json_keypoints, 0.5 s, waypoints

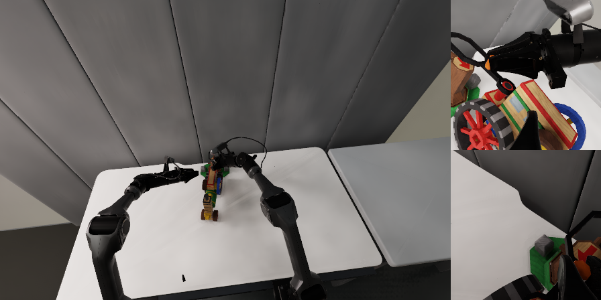R 595 -34 153, 56 59 -58, 66 -74 -12, 14. L 486 61 222, 33 -91 -26, -67 -42 61, 55. Camera -75 -47 1007, 65 -4 -76, -9 -100 -3
{"right": {"points": [528.1, -104.8, 222.8, 583.9, -21.2, 155.2, 606.4, -46.1, 151.2]}, "left": {"points": [445.6, 169.7, 253.3, 460.6, 45.2, 244.5, 510.9, 76.9, 199.2]}}

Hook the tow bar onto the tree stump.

{"right": {"points": [530.8, -106.3, 219.1, 588.7, -27.0, 149.5, 602.1, -41.6, 146.7]}, "left": {"points": [445.7, 169.7, 253.4, 460.5, 45.2, 244.6, 510.9, 76.9, 199.1]}}
